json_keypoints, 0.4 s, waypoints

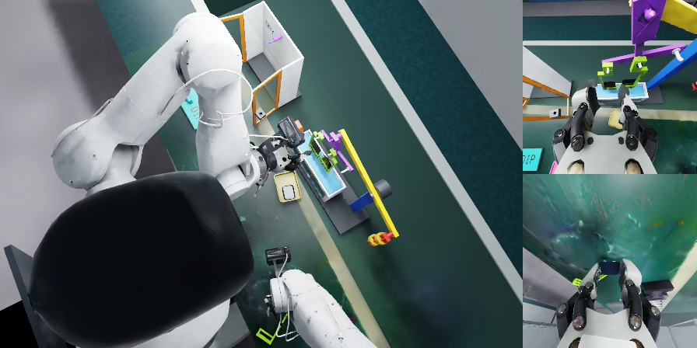R 226 -173 38, -1 -4 -100, 96 -28 1, 34. L 422 154 241, 90 5 -43, 5 -100 -2, 34. Camera 187 -75 1213, 10 21 -97, 90 -45 0
{"right": {"points": [226.6, -168.2, 157.7, 200.1, -165.5, 37.6, 251.8, -180.5, 38.0]}, "left": {"points": [314.3, 147.5, 293.4, 423.8, 126.9, 241.1, 420.8, 181.2, 241.9]}}

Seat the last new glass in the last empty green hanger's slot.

{"right": {"points": [194.6, -197.9, 163.8, 177.3, -182.3, 43.8, 216.5, -207.5, 43.9]}, "left": {"points": [314.3, 147.7, 293.3, 423.8, 126.5, 241.0, 420.9, 182.0, 242.0]}}
